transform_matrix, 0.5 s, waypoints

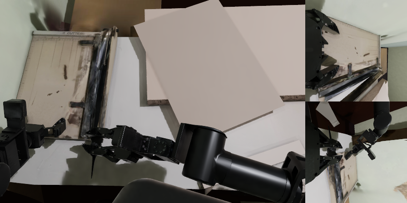R 291 226 109, 15 90 -40, 99 -15 3, 0. L 384 399 10, 66 -1 -76, -2 -100 0, 82. Camera 145 35 838, 35 2 -94, 5 -100 0
right matrix: 0.030 0.988 0.149 0.291 0.405 -0.148 0.902 0.226 0.914 0.033 -0.405 0.109; gripper: 0.000
left matrix: 0.755 -0.016 0.655 0.384 -0.012 -1.000 -0.011 0.399 0.656 0.001 -0.755 0.010; gripper: 0.082

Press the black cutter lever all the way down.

right matrix: 0.034 0.993 0.115 0.286 0.417 -0.118 0.901 0.219 0.908 0.018 -0.418 0.064
left matrix: 0.758 -0.018 0.652 0.383 -0.013 -1.000 -0.012 0.398 0.652 0.001 -0.758 0.007
